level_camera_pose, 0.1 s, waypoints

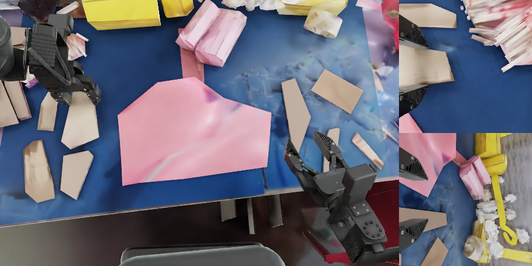R 247 746 216, -26 41 88, 96 5 27, 63. L -289 825 340, -1 100 0, 100 1 5, 60. Camera 854, 1 96 29, 100 -1 0
R562686304474541588596505527063 L428706335499600500600501505060

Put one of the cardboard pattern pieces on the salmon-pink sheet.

R566687305471545585595504531035 L433705336500600500600500504053
